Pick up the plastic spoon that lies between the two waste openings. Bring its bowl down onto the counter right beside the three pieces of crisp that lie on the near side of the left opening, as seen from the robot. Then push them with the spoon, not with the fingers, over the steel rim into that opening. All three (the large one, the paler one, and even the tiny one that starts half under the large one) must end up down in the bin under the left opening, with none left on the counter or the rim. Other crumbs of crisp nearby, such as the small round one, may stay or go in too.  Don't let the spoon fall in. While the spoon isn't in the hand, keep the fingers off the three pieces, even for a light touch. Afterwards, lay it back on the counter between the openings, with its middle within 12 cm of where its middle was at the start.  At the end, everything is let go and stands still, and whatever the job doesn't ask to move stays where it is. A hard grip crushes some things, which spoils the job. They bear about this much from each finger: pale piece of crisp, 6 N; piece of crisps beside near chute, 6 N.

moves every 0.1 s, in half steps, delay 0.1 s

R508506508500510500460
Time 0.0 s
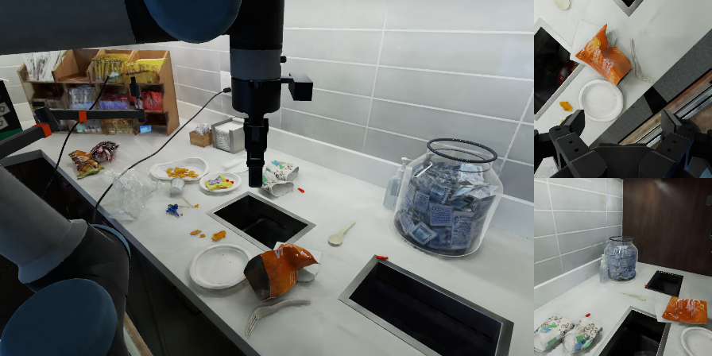C528 R496560365498600500502500400085

R516514515500518500460
R535532535500542500460
R548544546500556500461
R567562566500580500477
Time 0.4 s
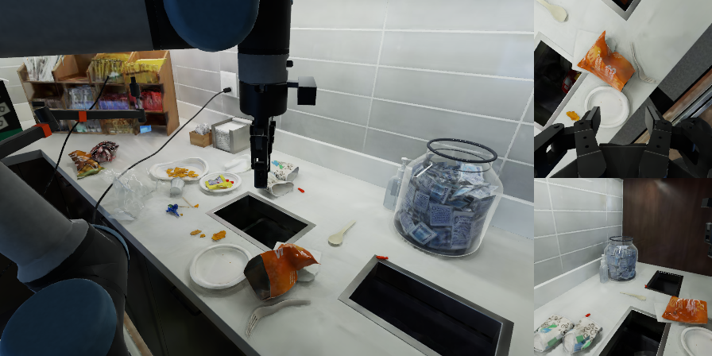C528 R501564370499600500481500402042

R577572574500590500486
R583578583500600500500
R583578583500600500500
R583576583500600502500
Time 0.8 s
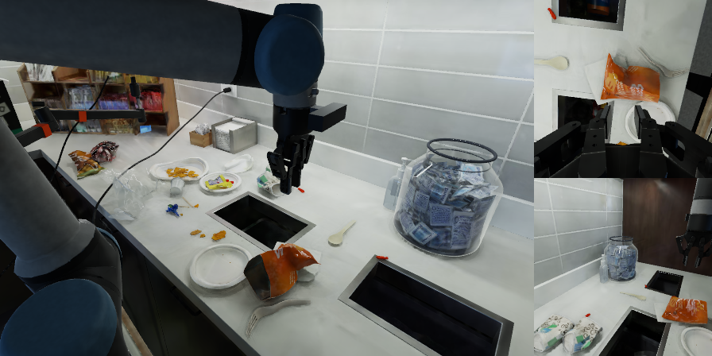C528 R516576384500600501430501429028

R585578583499600502500
R585578583499600502500
R585578583498600500500
R583580583500600500500
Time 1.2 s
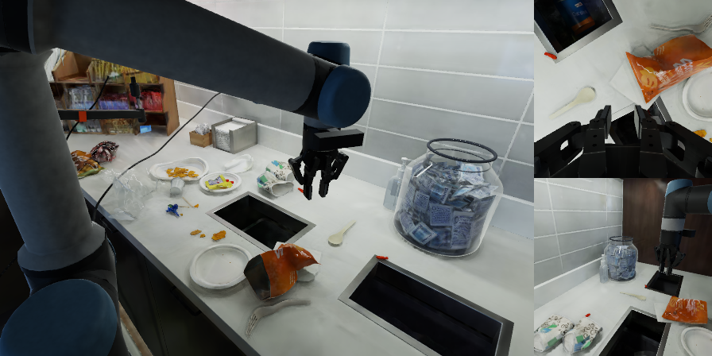C528 R530588397500600501403500476028

R583584583498598500500
R578590576498590500500
R572592571498582500500
R559586556500564500500
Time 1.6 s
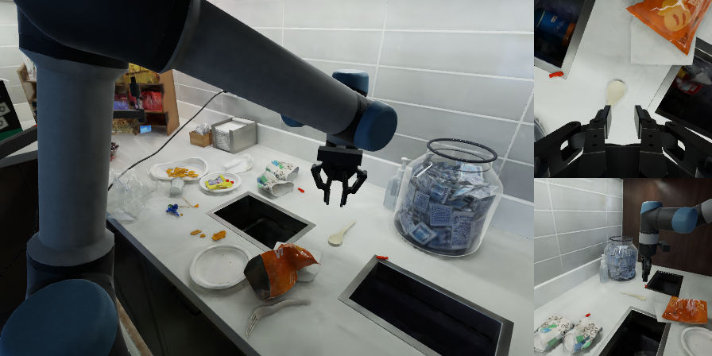C528 R547605412500600500408500540028

R548578548500552502500
R530560532500534502500
R521548526500524502500
R507526513500510500500
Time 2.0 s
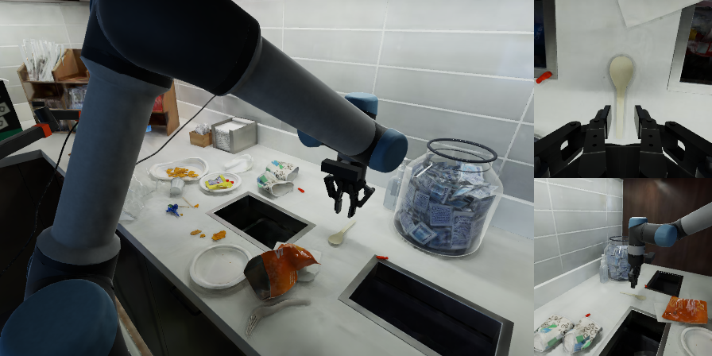C528 R554616419500600500422500563028

R501514506
R498504500
R496504501
R496504501
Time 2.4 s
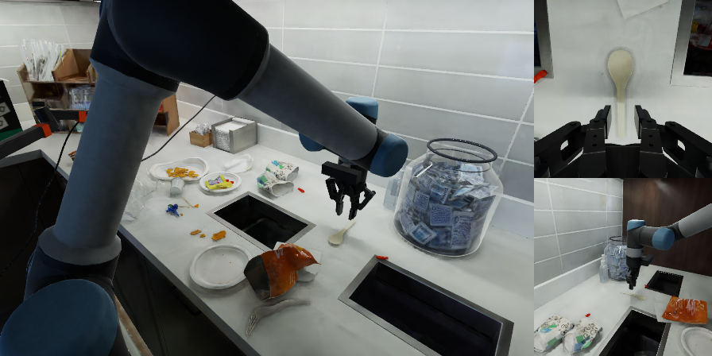C528 R555617420500600500423500564028

R496504501
R496504499
R498504499
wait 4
R502510501
R506522501
R509540502
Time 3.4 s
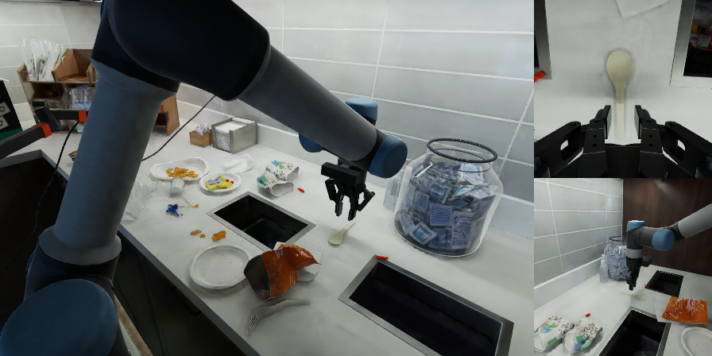C528 R555619420500600500423500564028

R511552502
R508550500
R504540499
R501526498
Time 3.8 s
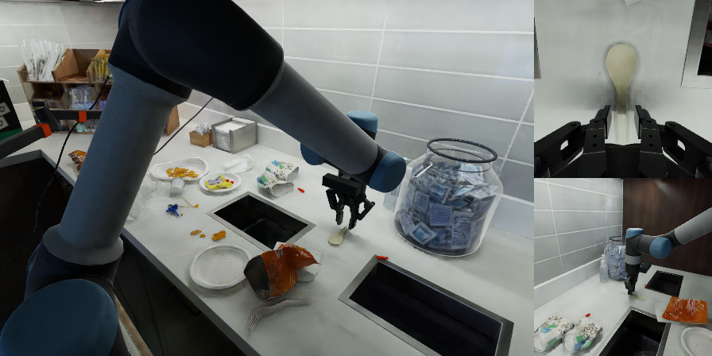C528 R556627420500600500423500564028

R500520498
R499512496
R499506496
hold
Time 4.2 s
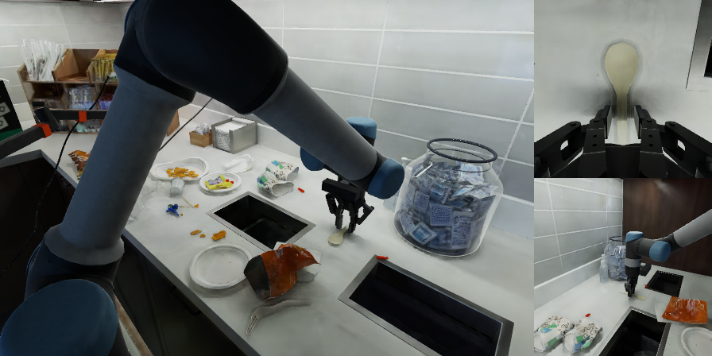C528 R556629420500600500423500564028

hold
hold
R502502500500500500472
R502500500500500500472
R502500500500500500475
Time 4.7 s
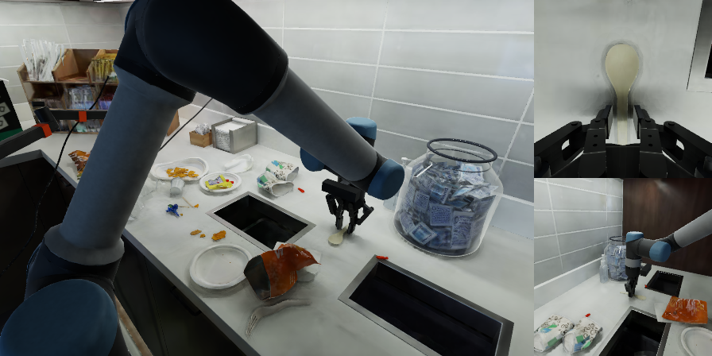C528 R556630420500600500423500564011

R502498500500500500489
R500498500500500500489
R500498500500500500489
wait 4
R500484502500496500490
R499468502
R485434506501484498490
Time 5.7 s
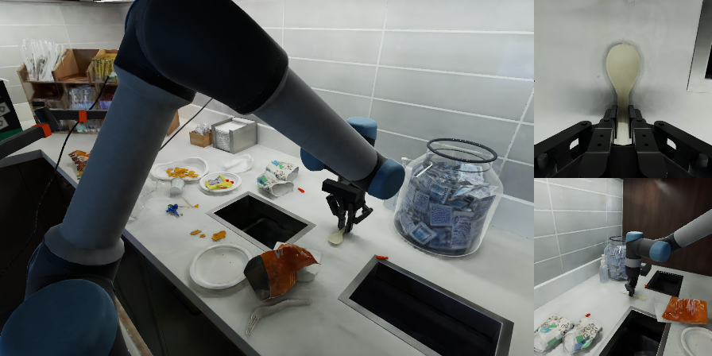C528 R556628420499600500422500563011

R472412511503476497490
R428408515511450493490
R391420518517434492490
R357434511522418491490
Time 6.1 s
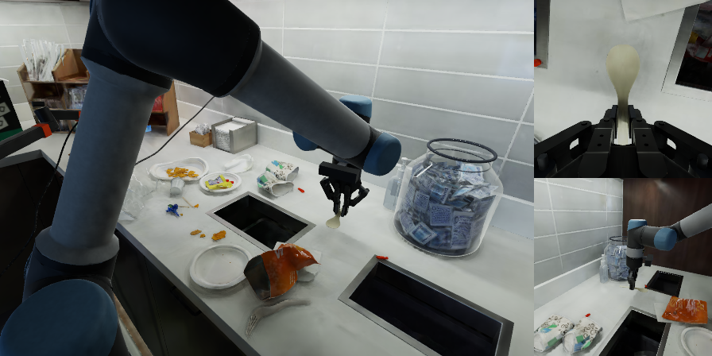C528 R545613422502600505409499541011

R352438508525416492490
R347446495528416497490
R346446491529416499490
R346454483528416506490
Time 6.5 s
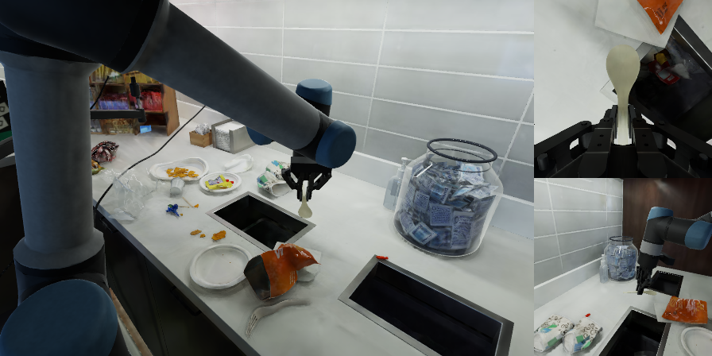C528 R519603422497597522400499490011

R345460479528414506490
R344472475528412514490
R343478471528410516490
R347490471526410523490
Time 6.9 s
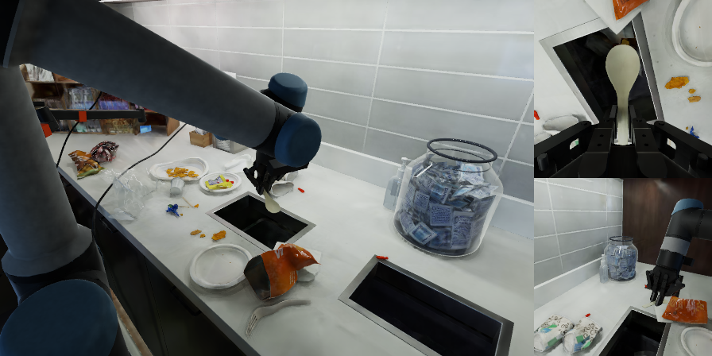C528 R494597418479593531416499445011

R349498470524408525490
R356514474520408532490
R363522477517408535490
R379534484511414537490
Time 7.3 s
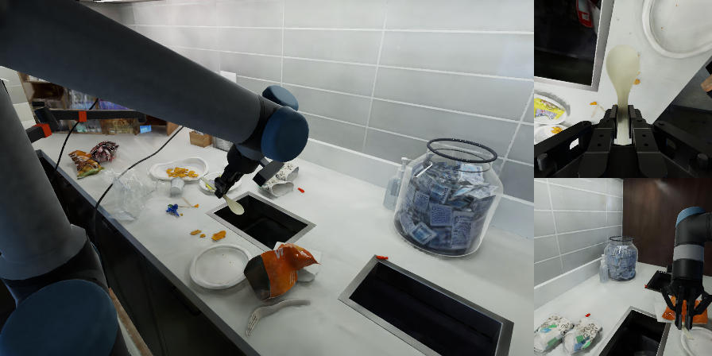C528 R468597413447582523459499409011

R390538487506416535490
R422552492503432530490
R449560492500444525490
R478558495500466516490
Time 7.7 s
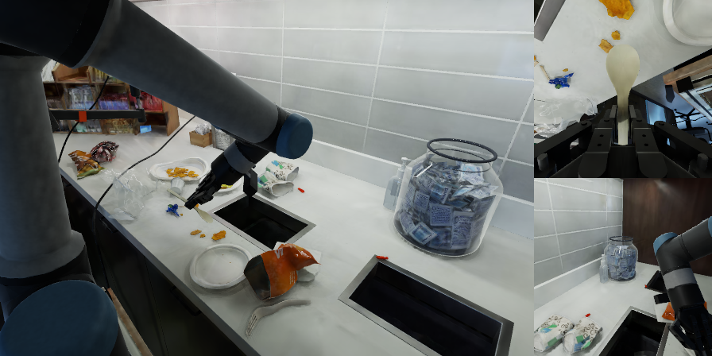C528 R450605410427568495507500400011

R491546496498478511490
R500526500499492504490
R500512500
hold
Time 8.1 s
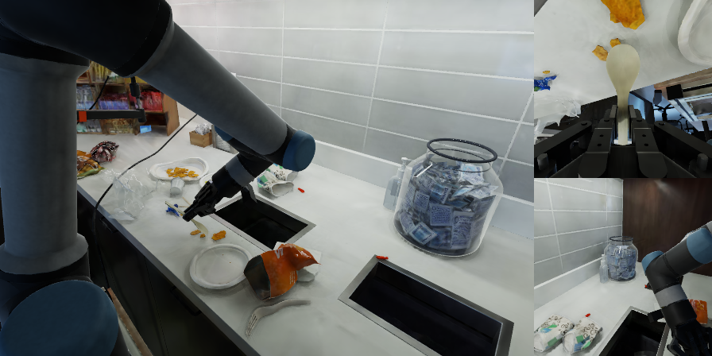C528 R449612410424563485519500402011

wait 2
R500508502500500508490
R505514503497500515490
R509520504496500519490
R511522504495500515490
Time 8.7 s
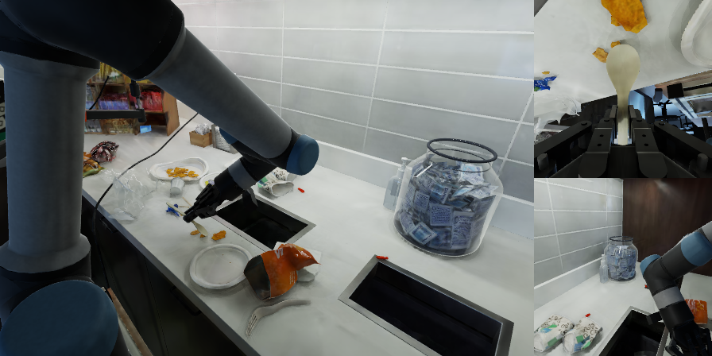C528 R449614410419557484520500402011

R515516505498500509490
R517508504
R526502504
R528502506
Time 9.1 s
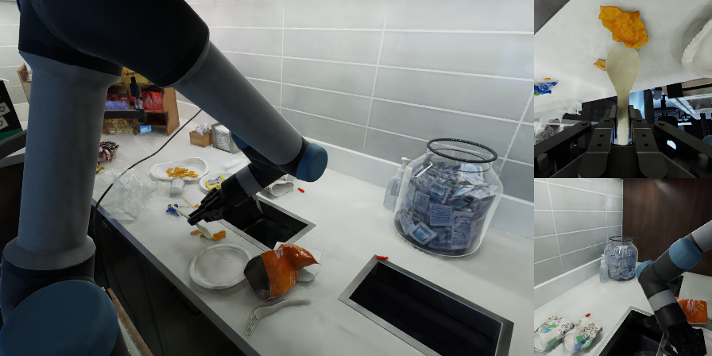C528 R452616411417554483520500402011

R532502507
R532502507
R532502505
R532502505
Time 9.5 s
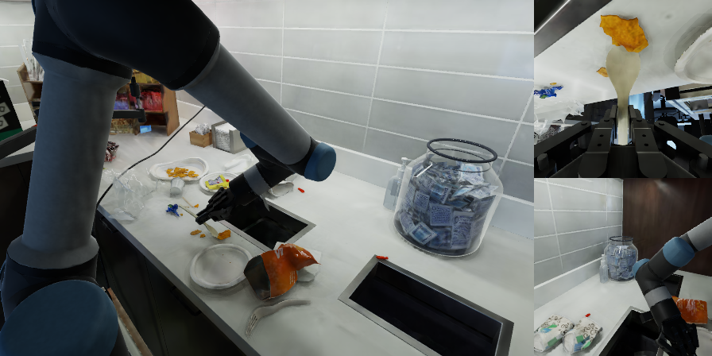C528 R457616412417554483520500402011

R532502505
R532500505
R532500505
R532500505
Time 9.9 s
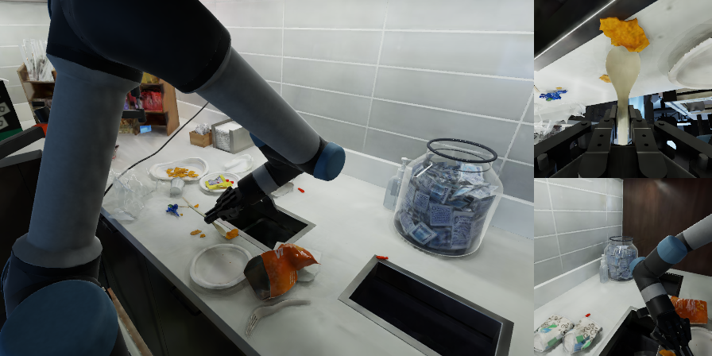C528 R463616413417554483520500402011

R532502507
R532502507
R532502505
R532502505
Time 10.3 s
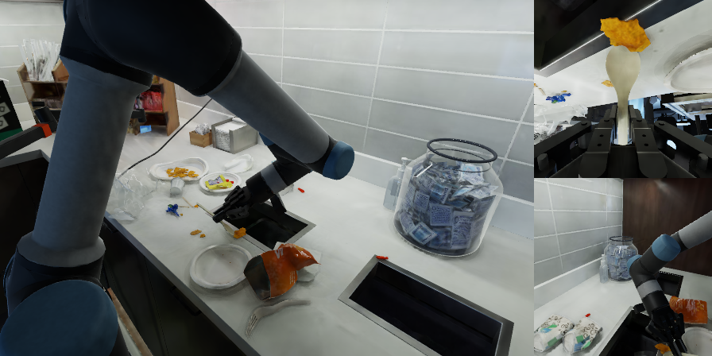C528 R468616414417554483520500402011

R532502505
R532502507
R532500505
R532500505
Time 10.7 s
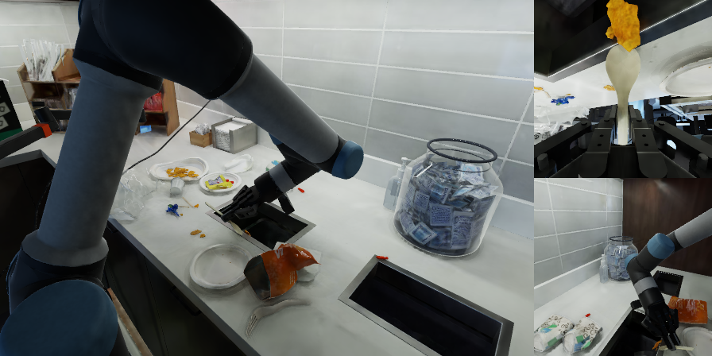C528 R473616415417554483520500402011

R530486503
R528472504
R486458495501488498490
R447454484501474496490
